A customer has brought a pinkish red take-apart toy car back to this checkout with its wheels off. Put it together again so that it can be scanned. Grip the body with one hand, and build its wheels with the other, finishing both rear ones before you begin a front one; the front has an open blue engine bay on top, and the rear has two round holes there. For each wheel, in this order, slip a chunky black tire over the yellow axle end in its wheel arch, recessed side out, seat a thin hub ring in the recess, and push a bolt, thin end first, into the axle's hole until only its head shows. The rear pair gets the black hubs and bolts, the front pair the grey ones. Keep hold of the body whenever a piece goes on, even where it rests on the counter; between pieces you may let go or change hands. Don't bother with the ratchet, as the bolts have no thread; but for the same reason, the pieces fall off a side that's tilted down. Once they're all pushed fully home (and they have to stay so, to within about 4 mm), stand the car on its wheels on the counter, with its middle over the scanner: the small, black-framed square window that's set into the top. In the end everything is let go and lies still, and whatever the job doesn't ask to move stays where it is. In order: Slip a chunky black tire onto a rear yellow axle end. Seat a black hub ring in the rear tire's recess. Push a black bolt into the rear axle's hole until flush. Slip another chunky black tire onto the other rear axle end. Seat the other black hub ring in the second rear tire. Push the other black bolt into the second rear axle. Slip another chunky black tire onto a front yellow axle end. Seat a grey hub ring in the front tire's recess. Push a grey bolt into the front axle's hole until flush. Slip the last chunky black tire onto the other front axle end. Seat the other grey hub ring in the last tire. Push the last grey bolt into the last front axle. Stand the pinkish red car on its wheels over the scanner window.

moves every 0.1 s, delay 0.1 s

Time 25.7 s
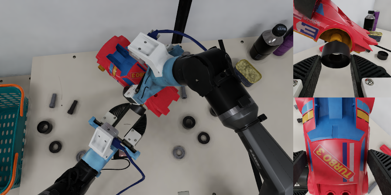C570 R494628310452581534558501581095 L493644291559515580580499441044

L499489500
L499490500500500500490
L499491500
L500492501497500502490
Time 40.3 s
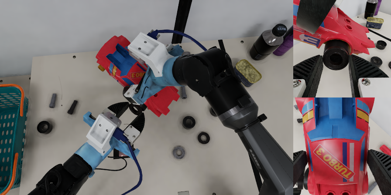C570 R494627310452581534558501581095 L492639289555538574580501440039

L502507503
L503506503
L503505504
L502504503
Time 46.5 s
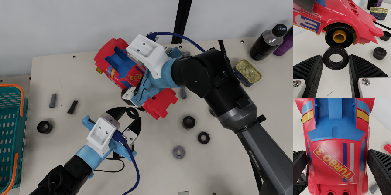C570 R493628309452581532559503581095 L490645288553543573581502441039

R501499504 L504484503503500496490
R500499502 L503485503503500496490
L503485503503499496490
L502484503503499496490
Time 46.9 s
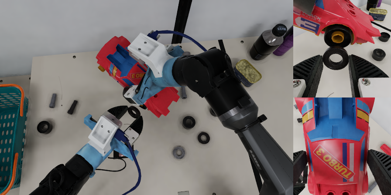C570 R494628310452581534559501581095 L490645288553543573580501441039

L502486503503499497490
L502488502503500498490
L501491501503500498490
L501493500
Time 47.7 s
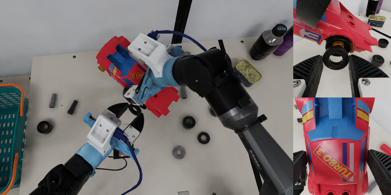C570 R494628310452581534559501581095 L491641289554539575581501441039

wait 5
L501501500499501501490
L502501501498501502490
L502501501498501502490
L503501502497501503490
L503502503498501502490
L503502504
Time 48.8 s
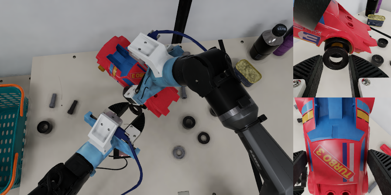C570 R494628310452581534559501581095 L492640290554540574580501440039

L502503505
L501503505
L501504505498499502490
L500504505497499502490
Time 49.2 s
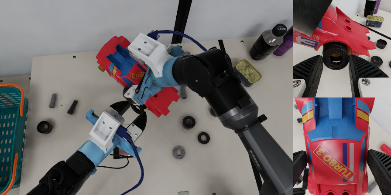C570 R494628310452581534559501581095 L493639290555540573579502439039

L500503504497499502490
L500502504
L500501503
L500499503
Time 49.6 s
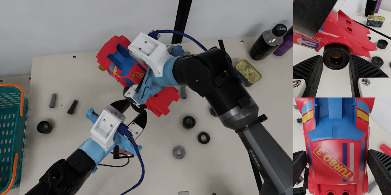C570 R494627310452581534559501581095 L493639291554541573580502440039

L501499503500500500490
L502499502502500498490
L502500502504498496490
L501501503506496495490
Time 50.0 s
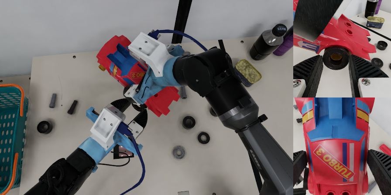C570 R494627310452581534559501581095 L494638291555539574580501440039

L501504503507496495490
L501504503507497495490
L501506503506499496490
L501508503504499497490
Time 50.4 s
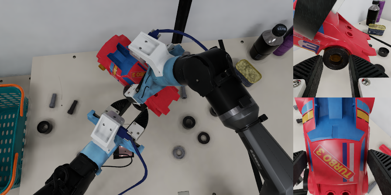C570 R494627310452581535559501581095 L494638292554529579582501443039

L501511502503500497490
L501513502503500497490
R499501499 L501512501504500496490
R499501499 L501511501504500496490
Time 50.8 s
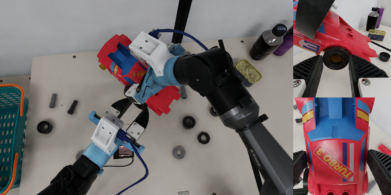C570 R495627311452581535559500581095 L495638293555521581582501443039

R499501498 L501509501504500496490
R499501498 L501507502505500496490
R499501498 L501506501505501496490
R499500498 L501505501504501496490
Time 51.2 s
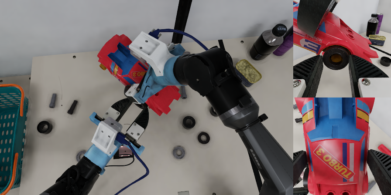C570 R495627311453581535559500581095 L495639293556513582583501444039

R499500498 L501505501502501497490
R499500498 L501506500
R499500498 L501505500
R499500498 L501506500
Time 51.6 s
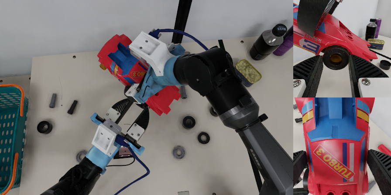C570 R495627311453581535559500581095 L495639293557509582582500443039

R499500498 L500506501
R499500499 L501505500
L500505500
L500505500
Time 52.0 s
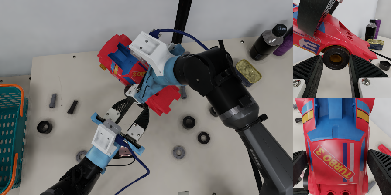C570 R495627311453581535559500581095 L495639293557508582582500443039

L500505500
L500504500
L500503500
L500503500
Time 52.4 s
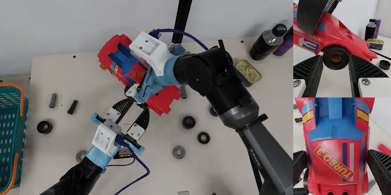C570 R495628311453581535559500581095 L495640293557509582582500443039

L500503500
L500502500
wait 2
L497502497
L495502494499500501490
L491502492496500503490
L489498492494500505490
R502499503 L486497491488500509490
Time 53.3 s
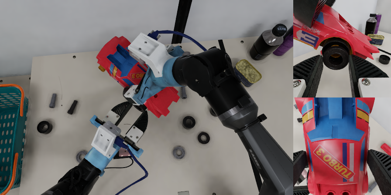C570 R493628309452581533559503581095 L493643291557516581582500443039

R504499505 L485498491483501513490
R505499506 L487497492483501513490
R505500506 L490494494486501511490
R504500505 L500489499493502506490
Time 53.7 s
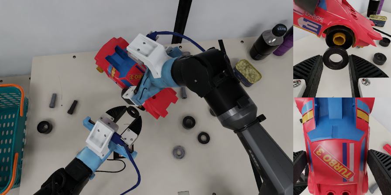C570 R493628309451581532559503581095 L489646288553541574581501442039

R504499505 L509484504498502502490
R503500504 L510482505
R502499504 L507484505503501497490
R502499503 L504488503503500498490
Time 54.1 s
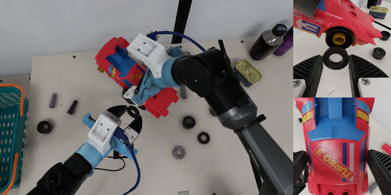C570 R493628309452581533559502581095 L490644288553545572580501441039

R501500502 L503489502503500498490
L503488502503500498490
L503488502503500497490
L503488502503500497490
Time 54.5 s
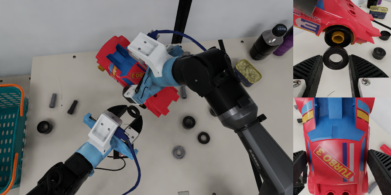C570 R494628310452581534559501581095 L490644289552545572580502440039

L502490501502500498490
L502491501
L501493501
L500496500
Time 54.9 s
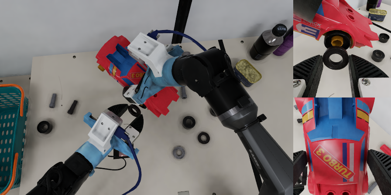C570 R494628310452581534559501581095 L491642289553544572580501440039

hold
hold
hold
hold
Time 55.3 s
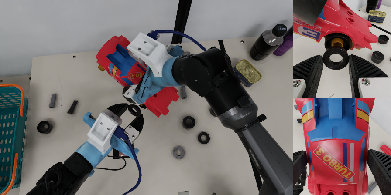C570 R494628310452581534559501581095 L491642289553543573580501440039

hold
L501500501
L503499502
L504498503501501500490
L505499504
L505501504
L504502505
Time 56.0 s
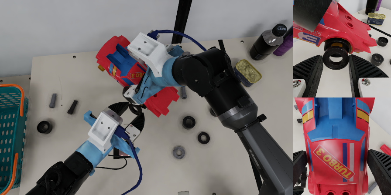C570 R494628310452581534559501581095 L492640290554542573580502440039

L504503504
L503503504
L503504503
L503504503
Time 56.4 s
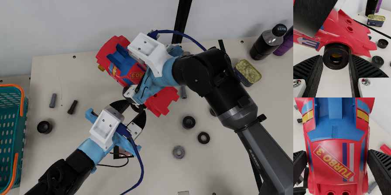C570 R494628310452581534559501581095 L493639291554541573580502440039

L502504502
L502503502
L501503501
L501502501
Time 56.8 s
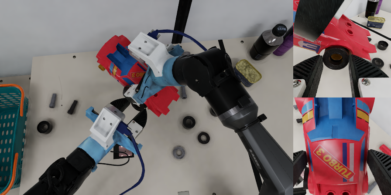C570 R494628310452581534559501581095 L493638292554541573580502440039

L501501501500500500490
L501500502501500498490
L502501502504499497490
L502501502506498495490
